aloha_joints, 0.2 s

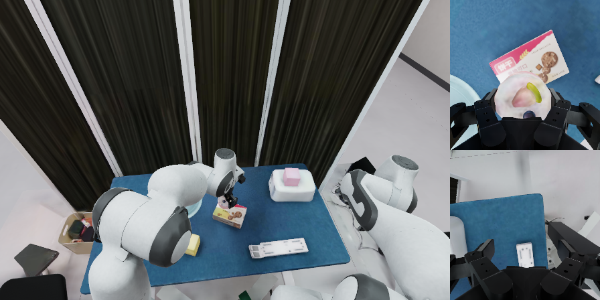R joints -13 -27 -24 -144 -12 118 16, 312 -506 291, 0 0 -100, -100 1 0, 85. L joints -27 9 0 -130 -2 139 -23, 473 -4 152, -1 -2 -100, -75 -66 2, 64. Camera -111 20 1106, 69 -2 -72, -1 -100 2
[-0.480, 0.164, -0.002, -2.261, -0.031, 2.426, -0.399, 0.75, -0.228, -0.470, -0.424, -2.513, -0.210, 2.066, 0.284, 1.00]

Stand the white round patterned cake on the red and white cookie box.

[-0.517, 0.241, -0.003, -2.209, -0.002, 2.450, -0.531, 0.29, -0.228, -0.470, -0.424, -2.513, -0.210, 2.066, 0.284, 1.00]
